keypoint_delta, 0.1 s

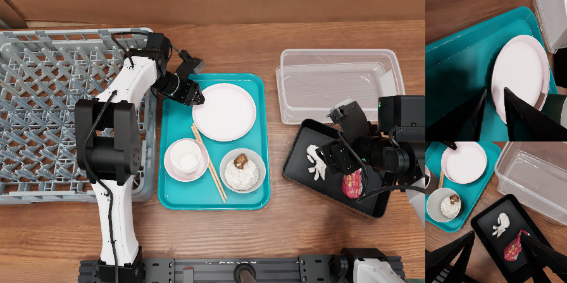R 255 620 207, -21 89 40, 88 0 47, 67. L -60 760 403, 60 80 4, 68 -49 -55, 27. Camera 788, -2 94 33, 100 2 0

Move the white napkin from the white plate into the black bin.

R500500500496500498504500502 L496424489503499507492501521
